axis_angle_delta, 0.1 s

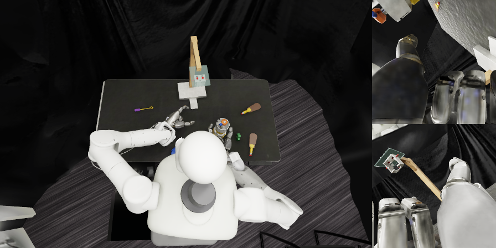R 369 -125 265, 78 -9 62, -9 -100 -3, 91, tips -55 -50 201, -53 -156 200, -17 -80 100, 3 -81 93, 21 -87 83. L 460 53 156, 25 -85 -46, 92 36 -16, 91, tips -49 54 200, -50 161 198, -13 80 100, 8 81 93, 26 87 83. Camera 1 43 1275, 35 2 -94, 9 -100 1

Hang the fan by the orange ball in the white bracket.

right position: 0.4 -0.2 -1.2; rotation: 0.24 0.63 -0.74 3.3; gripper: 9.4; thumb: 0.0 -0.1 0.0; index: 0.0 0.1 0.0
left position: 0.0 0.0 0.0; gripper: 9.4; thumb: 0.0 0.0 0.0; index: 0.0 0.0 0.0; ring: 0.0 0.0 0.0
